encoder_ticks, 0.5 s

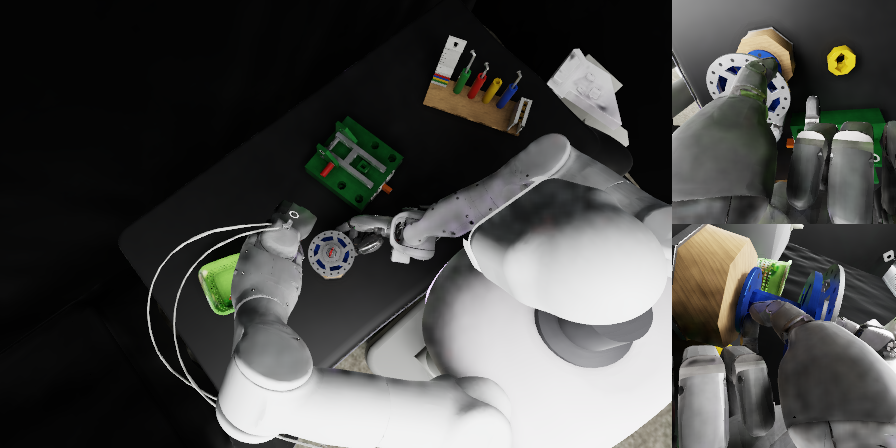R joints 58 -12 -19 73 -34 -37 6, 353 172 62, -8 94 -34, -88 10 47, 0, tips -36 -92 188, -35 -96 188, -22 -78 94, -2 -80 88, 17 -86 79. L joints 125 -38 -71 96 -98 -14 13, 417 232 147, -3 20 -98, 71 -68 -17, 47, tips -56 69 192, -55 126 193, -27 82 91, -7 83 86, 12 89 76. Camera 222 258 1208, 16 -11 -98, -59 -81 -1
2702,1917,1836,2883,1656,1625,2113,0,-36,-92,188,-35,-96,188,-22,-78,94,-2,-80,88,17,-86,79,3471,1610,1244,3137,937,1892,2192,47,-56,69,192,-55,126,193,-27,82,91,-7,83,86,12,89,76

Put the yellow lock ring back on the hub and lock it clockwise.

2702,1917,1836,2883,1656,1625,2113,0,-36,-92,188,-35,-96,188,-22,-78,94,-2,-80,88,17,-86,79,3421,1639,1246,3064,933,1827,2224,49,-56,69,192,-55,126,193,-27,82,91,-7,83,86,12,89,76
